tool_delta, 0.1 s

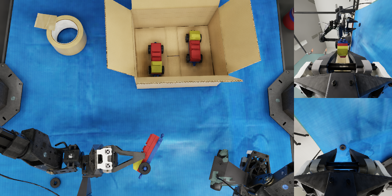R 279 751 -65, 0 100 0, 32 0 95, 43. L 0 646 -3, 100 0 4, 0 100 0, 31. Camera 789, 2 98 21, 100 -2 0

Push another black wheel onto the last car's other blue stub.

R497501521499500499501 L500500500500500500486
